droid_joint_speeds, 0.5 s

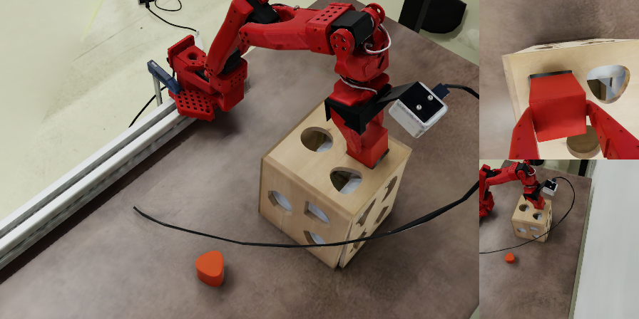R joints -2 19 -45 99 92, 257 15 172, 27 0 -96, 3 -100 1, 37. Camera 433 -380 696, -41 41 -82, 71 70 0

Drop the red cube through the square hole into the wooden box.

[-0.01, 0.17, -0.09, 0.00, -0.01, 1.00]
